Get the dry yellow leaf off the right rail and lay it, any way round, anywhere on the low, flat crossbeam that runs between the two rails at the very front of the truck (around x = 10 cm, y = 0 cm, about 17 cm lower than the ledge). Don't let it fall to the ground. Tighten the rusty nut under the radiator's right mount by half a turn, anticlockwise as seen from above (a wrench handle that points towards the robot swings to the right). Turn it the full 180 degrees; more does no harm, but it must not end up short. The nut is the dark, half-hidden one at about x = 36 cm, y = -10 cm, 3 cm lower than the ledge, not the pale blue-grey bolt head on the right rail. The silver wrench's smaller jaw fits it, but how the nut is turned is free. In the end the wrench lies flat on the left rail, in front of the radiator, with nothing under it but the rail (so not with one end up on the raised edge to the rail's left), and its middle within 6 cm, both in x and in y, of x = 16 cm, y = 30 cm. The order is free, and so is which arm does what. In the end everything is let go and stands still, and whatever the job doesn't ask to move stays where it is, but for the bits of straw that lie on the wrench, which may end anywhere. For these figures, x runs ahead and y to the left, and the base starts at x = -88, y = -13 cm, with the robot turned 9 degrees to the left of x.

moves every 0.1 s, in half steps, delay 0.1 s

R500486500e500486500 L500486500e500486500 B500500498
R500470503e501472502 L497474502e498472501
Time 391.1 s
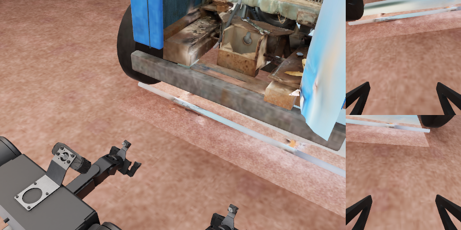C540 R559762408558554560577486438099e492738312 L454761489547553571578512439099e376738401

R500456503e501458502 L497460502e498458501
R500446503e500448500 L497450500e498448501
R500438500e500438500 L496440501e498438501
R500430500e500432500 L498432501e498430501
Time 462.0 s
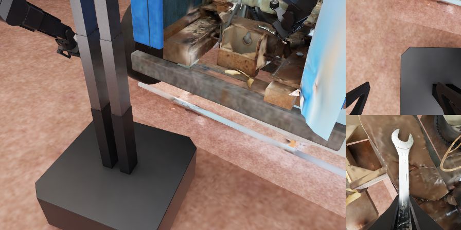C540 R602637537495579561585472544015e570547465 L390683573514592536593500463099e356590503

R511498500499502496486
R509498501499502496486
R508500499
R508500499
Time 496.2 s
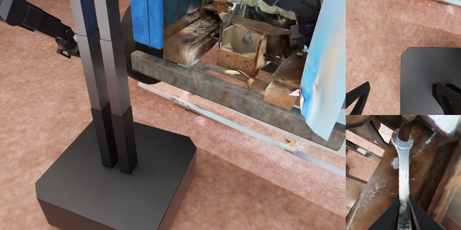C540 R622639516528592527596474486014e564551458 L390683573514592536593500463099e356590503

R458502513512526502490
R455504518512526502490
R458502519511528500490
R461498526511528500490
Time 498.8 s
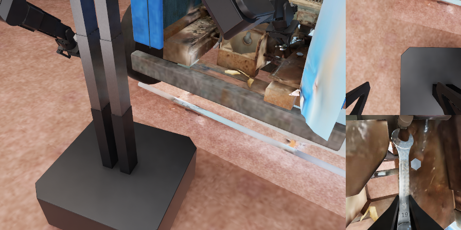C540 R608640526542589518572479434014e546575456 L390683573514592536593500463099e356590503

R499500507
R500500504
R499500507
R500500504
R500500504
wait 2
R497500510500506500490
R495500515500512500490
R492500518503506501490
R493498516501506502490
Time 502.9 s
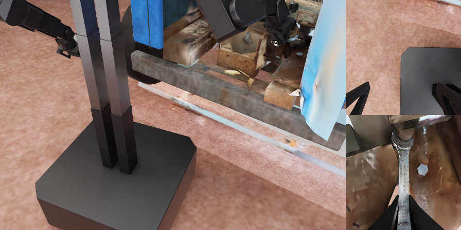C540 R608641535544589508555481418014e545585467 L390683573514592536593500463099e356590503

R509494496498494501490
R511492496500492500490
R510492492500488500490
R510494487500486500490
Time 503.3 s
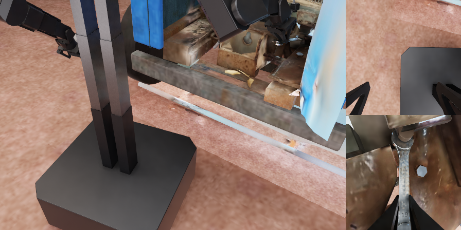C540 R610641534543590509558480421014e546584466 L390683573514592536593500463099e356590503

R510494487499486498490
R512494487499482498490
R514492486500480500490
R516492485497480499490
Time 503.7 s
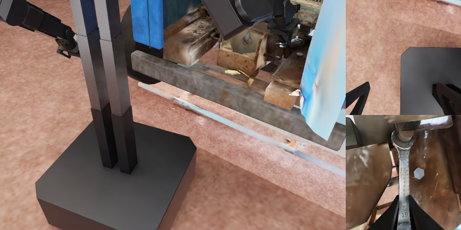C540 R611641532542590513567480428014e548580463 L390683573514592536593500463099e356590503

R516492485497480499490
R516492487500480500490
R516492487500480500490
R516492487499480498490
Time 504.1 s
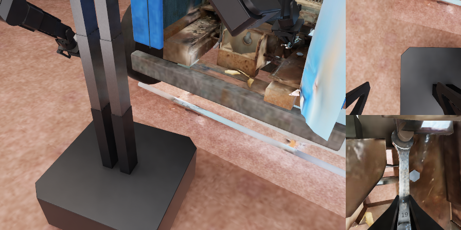C540 R614641529540590518577479439014e551574460 L390683573514592536593500463099e356590503

R517492489497480499490
R517492489498480501490
R519490488499480498490
R522490489499480498490
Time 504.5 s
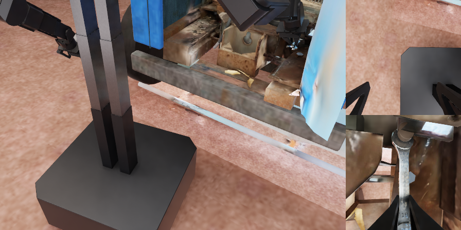C540 R617640527537590523584478451014e555568459 L390683573514592536593500463099e356590503

R522490489497478499490
R522490491497478497490
R520490492497480497490
R521490494497480497490
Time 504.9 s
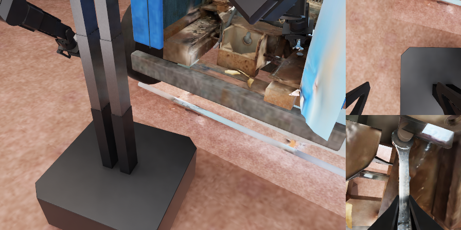C540 R620640526533590527591477464014e559563459 L390683573514592536593500463099e356590503

R523490493496478495490
R524490495496478495490
R523490497497480497490
R523490497497480497490
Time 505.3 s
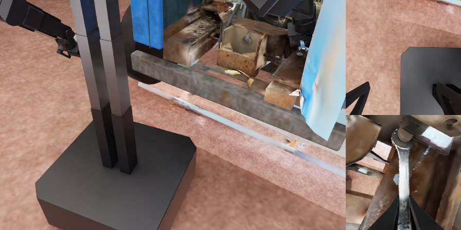C540 R623640524531590531594475479014e563558461 L390683573514592536593500463099e356590503

R523490499498480494490
R522490500498480494490
R522490502499480496490
R522490502499480496490
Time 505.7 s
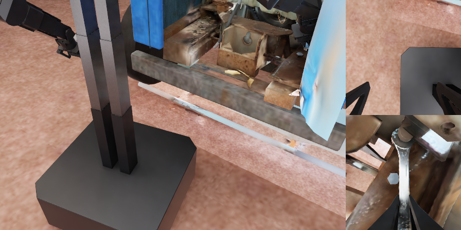C540 R627640524528590534596472493014e567554464 L390683573514592536593500463099e356590503

R520490503499482496490
R514490503499488496490
R515490505499488496490
R517492504499484496490
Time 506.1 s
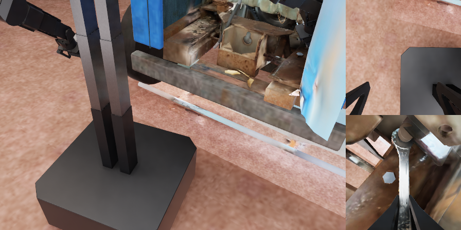C540 R629639523526590535595470504014e570551467 L390683573514592536593500463099e356590503

R517492504499484498490
R517492504501486497490
R510492504501492497490
R506492504
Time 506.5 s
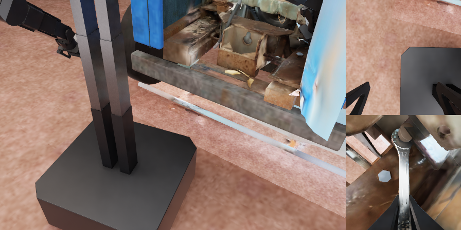C540 R632639523524590537594469515014e572550471 L390683573514592536593500463099e356590503

R504492505
R504492505
R504492505
R504492505
R504492505
R504492505
R504492505
R503494503
R501494504
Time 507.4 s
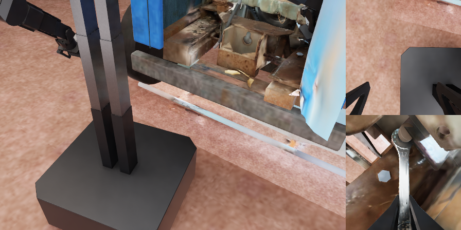C540 R632639524524590537594469515014e572550471 L390683573514592536593500463099e356590503

R501496502
R501496504
R501496502
R501496502
R501496502
R501496502
R501496502
R501496502
R501496502
R501500502
R500504500498502501490
R497508499
R497512497
R496516495498504501490
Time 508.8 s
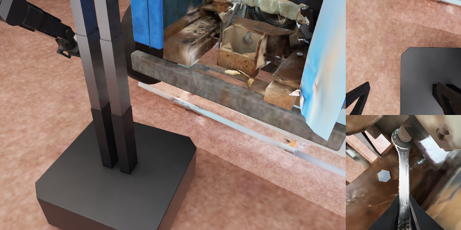C540 R632639524523590537594469516014e572550471 L390683573514592536593500463099e356590503

R496518495
R496512491496506501490
R497508482492506501490
R494508474491506504490
R490510470491506504490
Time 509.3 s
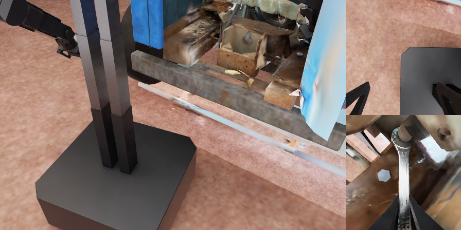C540 R632639524524591534594470515014e572550471 L390683573514592536593500463099e356590503

R485512469491506504490
R484512465491506504490
R487510467493506503490
R483510468493508505490
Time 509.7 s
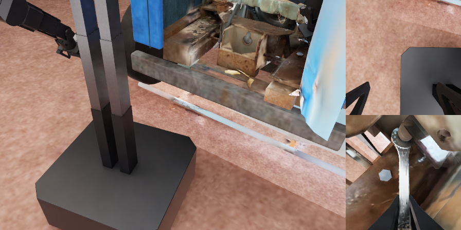C540 R631639523525591532594470513014e572549470 L390683573514592536593500464099e356590502

R480510467494508507490
R478512466496508506490
R482514466493506505490
R486516469493504505490
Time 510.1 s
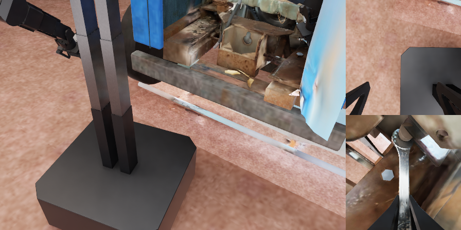C540 R630638523525591532595470508015e571549469 L389683573514592536593500464099e356590502

R488518470491502506490
R488518470491502506490
R488518470493502503490
R489516472493502503490
R488518470493502505490
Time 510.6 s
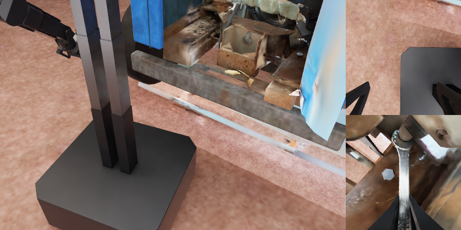C540 R629638523526591532595470508014e571549468 L390683573514592536593500464099e356590502

R488518470493502505490
R488518470491502506490
R488518470491502506490
R491518471493504505490
R491516471493504505490
R489518472493502505490
R489518472493502505490
R494516479493500503490
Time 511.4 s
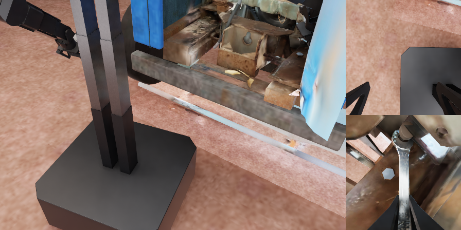C540 R629637522525591532595471508014e571549468 L390683573514592536593500464099e356590502

R497514486493498503490
R499512492494496502490
R502512493494496502490
R503512497
R506510500496498501490
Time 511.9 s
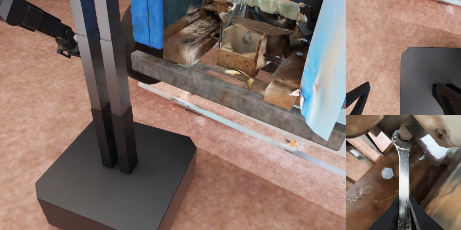C540 R630637523524592531595472511014e572548469 L390683573514592536593500463099e356590503

R502514495
R501518491
R497522486
R496524484494502500490
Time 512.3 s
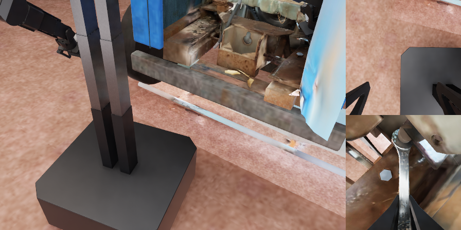C540 R631637524523592532595472514014e573549471 L390683573514592536593500463099e356590503

R496520480494502500490
R496516474
R494516468494502502490
R491518467494502502490
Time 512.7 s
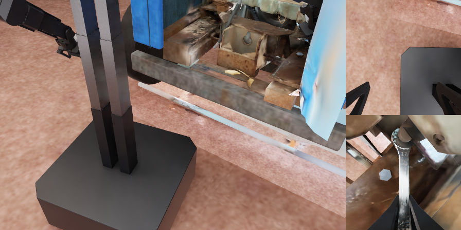C540 R631638524523592532595471515014e573549471 L390683573514592536593500463099e356590503

R489520468493504503490
R490520470493504503490
R490520470493504503490
R490520470493504505490
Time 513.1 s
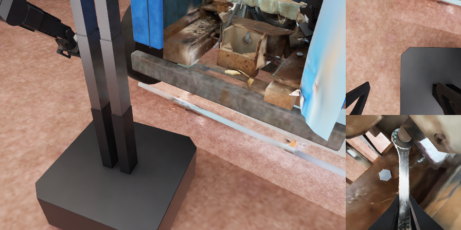C540 R631638524524592532594470514014e572549471 L390683573514592536593500463099e356590503

R491520471493504505490
R490520474493502505490
R490520474493502505490
R491518473493504503490
R490518474493504503490
R490518474495502504490
R489520472495502504490
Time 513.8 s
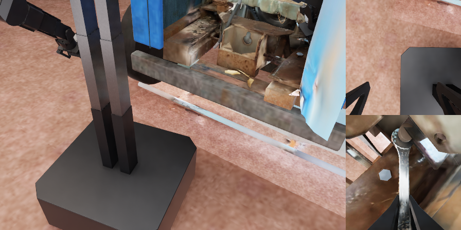C540 R631638524524592532594470514014e572549471 L390683573514592536593500464099e356590503

R491520471493504503490
R492520473493504503490
R490520474493502505490
R489524472493504505490
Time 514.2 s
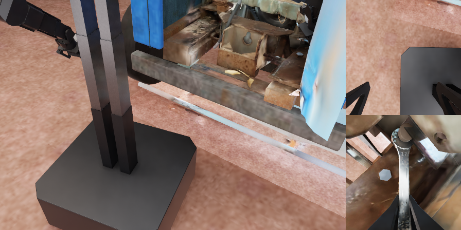C540 R631638524524592532594470514014e572549471 L390683573514592536593500464099e356590503

R487524473493506505490
R486526471493506505490
R487526468493506505490
R488526464491506506490
R489526461490506506490
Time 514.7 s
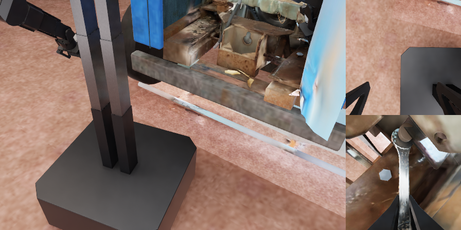C540 R631638524524592532595470514014e572549471 L390683573514592536593500464099e356590503

R487526456489506504490
R487524451489506504490
R486526454489504504490
R490516470495504504490
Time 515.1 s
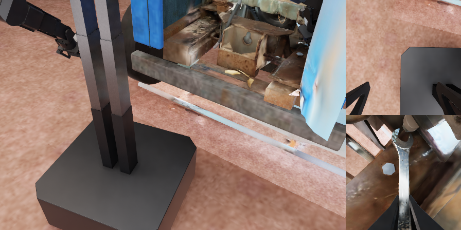C540 R630640520523593528595472514014e572548470 L390683573514592536593500464099e356590502

R489514468495506504490
R490514470495506504490
R490516474496504501490
R491512484
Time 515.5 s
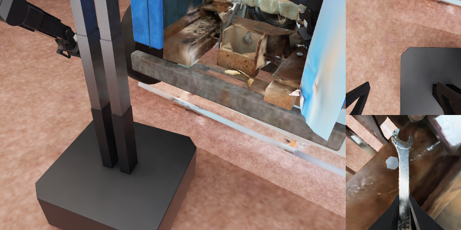C540 R629641517522594527595473513014e572548469 L390683573514592536593500464099e356590503

R489514483
R491512484
R491514484
R491514484
R493512483
R493512483
R493512483
R493514483
R493512483
R496510484
R496510484
R495510483
R496508484
R496510484
R496510484
R496508484
R497508486
R496510484
R496508484
R497508486
R485506489500512504490
R474504493501522504490
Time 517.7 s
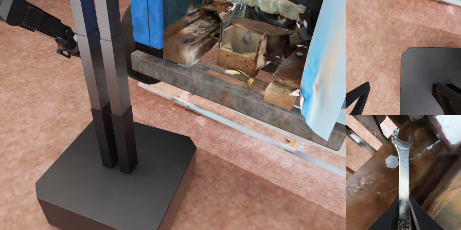C540 R629640517523594526596473512014e571548468 L390683573514592536593500464099e356590503

R462504498504522505490
R451510502507520508490
R458508497506522504490
R464506495506522504490
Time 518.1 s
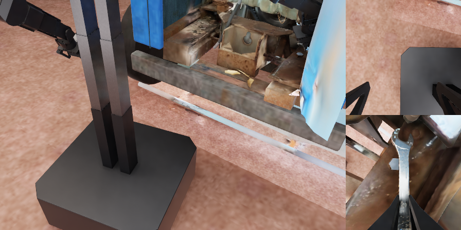C540 R625640517526593525596474495014e567551462 L390683573514592536593500464099e356590503

R458508497509524505490
R455510496508530503490
R448512499508532503490
R445510507510532504490
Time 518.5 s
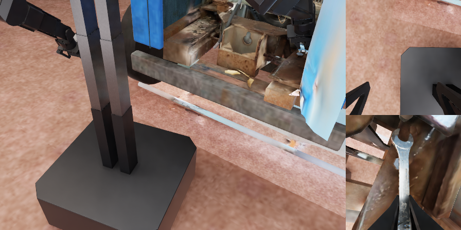C540 R619640517532592524593475474014e560556456 L390683573514592536593500464099e356590503

R449508514510532503490
R455506518509532501490
R459502523507528502490
R467496524505524502490
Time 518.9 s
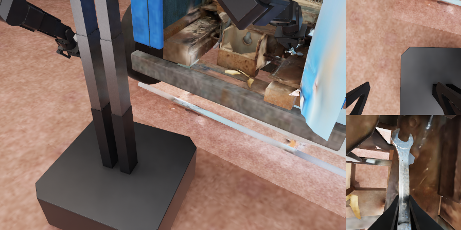C540 R611642519537591520584477451014e551566452 L390683573514592536593500464099e356590503

R483492522504514500490
R490496519504510499490
R493502516502510499490
R490506517501510502490
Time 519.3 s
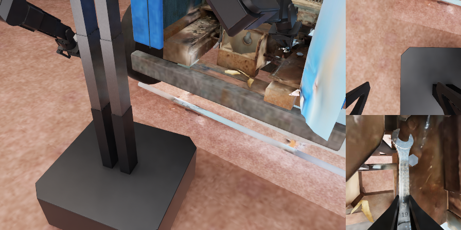C540 R609640523540590518577477441014e548571454 L390683573514592536593500464099e356590503

R487512511499510503490
R485512512499508503490
R486510514501508504490
R487510511501506502490
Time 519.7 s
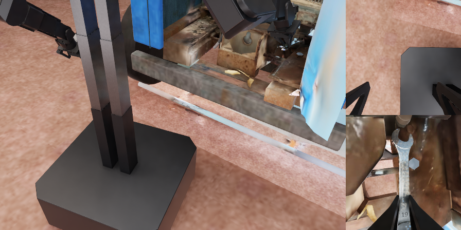C540 R609640526541590516573478435014e547575456 L390683573514592536593500464099e356590503

R489510504
R489510500
R490508497
R490508497
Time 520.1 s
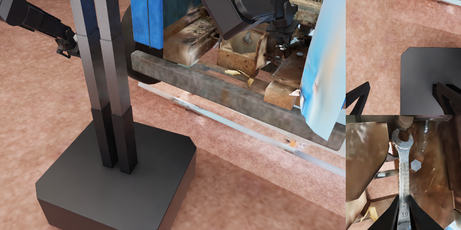C540 R609640527542590515571478434014e546576457 L390683573514592536593500464099e356590503

R490508497
R490508497
R490508497
R492506497
R495504498
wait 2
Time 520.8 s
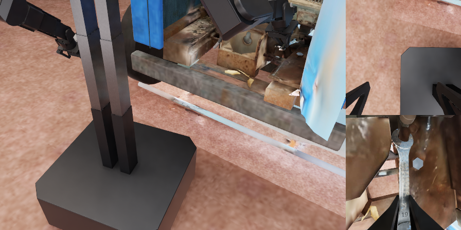C540 R608641527541590515572479434014e546577457 L390683573514592536593500464099e356590503

R497502503500506500490
R495502509501512502490
R493500514503506501490
R496496517502506499490
R498496512502512499490
